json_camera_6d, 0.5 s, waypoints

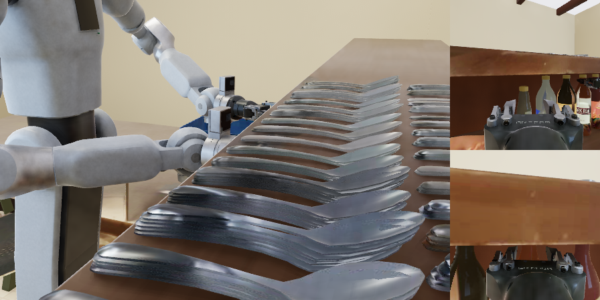R 184 28 729, 85 9 -51, -52 26 -82, 52. L 153 -91 1144, 65 16 -74, -76 20 -62, 51. Camera 494, 0 -95 -31
{"right": {"position": [0.184, 0.028, 0.729], "rotation": [-0.058, -0.962, -0.268, -0.518, 0.258, -0.815], "gripper": 0.052}, "left": {"position": [0.153, -0.091, 1.144], "rotation": [-0.049, -0.966, -0.254, -0.759, 0.201, -0.619], "gripper": 0.051}}

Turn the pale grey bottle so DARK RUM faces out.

{"right": {"position": [0.186, 0.027, 0.733], "rotation": [-0.056, -0.963, -0.263, -0.639, 0.237, -0.732], "gripper": 0.000}, "left": {"position": [0.153, -0.091, 1.144], "rotation": [-0.048, -0.966, -0.253, -0.759, 0.200, -0.619], "gripper": 0.052}}
